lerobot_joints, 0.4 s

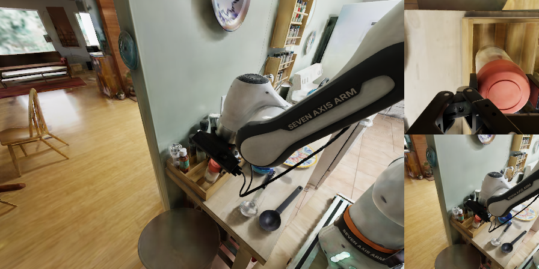R joints -7 -18 38 -156 14 156 98, 405 201 150, 24 4 -97, 95 17 24, 57. Camera 108 482 568, 66 -49 -57, -59 -81 0
{"j1.pos": -7.3, "j2.pos": -18.5, "j3.pos": 38.1, "j4.pos": -156.3, "j5.pos": 13.9, "j6.pos": 155.7, "j7.pos": 98.1, "grip.pos": 64}

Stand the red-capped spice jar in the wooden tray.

{"j1.pos": -12.9, "j2.pos": -9.7, "j3.pos": 39.8, "j4.pos": -148.3, "j5.pos": 8.1, "j6.pos": 147.2, "j7.pos": 99.4, "grip.pos": 19}
